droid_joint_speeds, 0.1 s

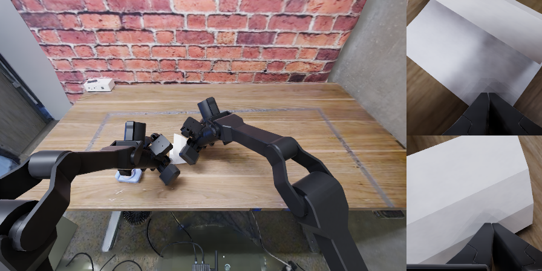R joints 27 146 120 -26 -23 -31, 525 95 36, 33 60 -73, 90 -43 6, 0. L joints -3 117 67 -5 23 41, 468 163 15, 50 -42 -76, -74 -66 -13, 0. Camera 83 35 547, 69 0 -72, -1 -100 -1

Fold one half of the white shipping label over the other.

[0.01, 0.03, -0.09, 0.13, 0.01, 0.01, 1.00, 0.00, 0.06, 0.08, -0.16, -0.03, 0.02, 1.00]
